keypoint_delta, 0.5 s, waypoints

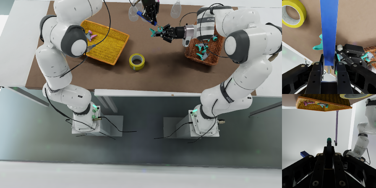R 110 853 710, -100 0 -6, 6 0 -100, 13. L 79 771 731, 30 91 -28, 65 2 76, 20. Camera 1054, 0 94 33, 100 0 0

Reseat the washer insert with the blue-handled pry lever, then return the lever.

R538502501501504487500505512 L453571371490501488515502518
